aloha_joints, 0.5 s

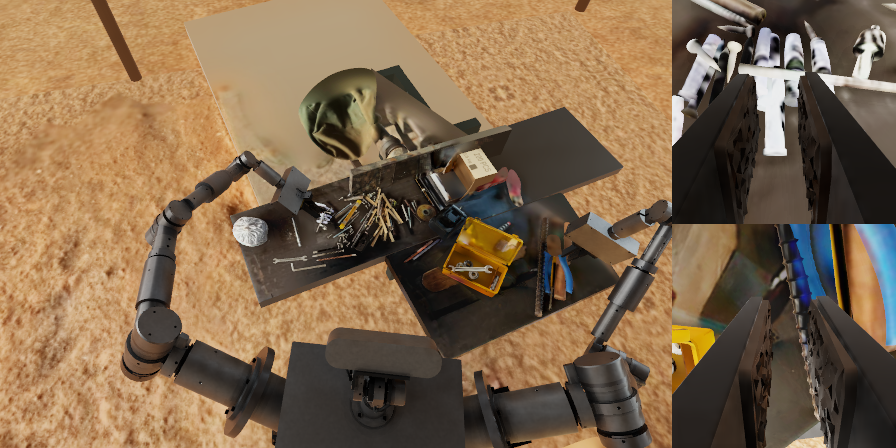R joints 122 -76 -46 -83 29 127 10, 485 -556 142, 11 24 -96, -39 -88 -27, 12. L joints 18 70 13 -29 5 -70 -66, 627 203 22, -13 -70 -70, -99 17 0, 14. Camera -171 41 1240, 53 6 -85, 11 -99 0
[0.321, 1.226, 0.221, -0.498, 0.096, -1.221, -1.159, 0.18, 2.126, -1.321, -0.796, -1.455, 0.514, 2.214, 0.177, 0.16]

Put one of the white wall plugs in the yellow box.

[0.322, 1.226, 0.221, -0.498, 0.096, -1.220, -1.159, 0.02, 2.127, -1.317, -0.796, -1.457, 0.512, 2.213, 0.176, 0.16]
